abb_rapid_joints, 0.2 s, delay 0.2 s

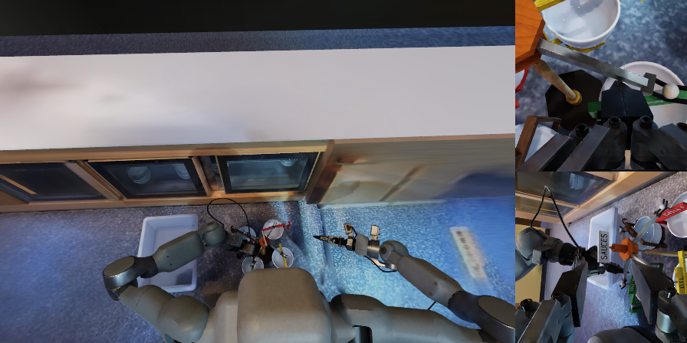R joints -35 -15 -41 114 115 -23 -46, 304 -234 447, 34 86 -38, 14 -44 -88, 37. L joints 16 -34 52 -109 -18 17 49, 274 35 249, -18 -59 -79, -96 29 0, 0. Camera 37 43 1508, 50 -3 -87, -5 -100 1
T_ROB_R: MoveAbsJ [-35.1,-14.9,-41.1,114.1,114.8,-23.1,-45.6], vmax, fine, tool0;
T_ROB_R: g_MoveTo 37.4;
T_ROB_L: MoveAbsJ [15.9,-34.0,52.4,-108.8,-17.5,17.0,48.9], vmax, fine, tool0;
T_ROB_L: g_MoveTo 0.0;

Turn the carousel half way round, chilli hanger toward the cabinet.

T_ROB_R: g_MoveTo 37.8;
T_ROB_L: MoveAbsJ [16.9,-35.8,52.4,-110.6,-17.9,20.6,46.5], vmax, fine, tool0;
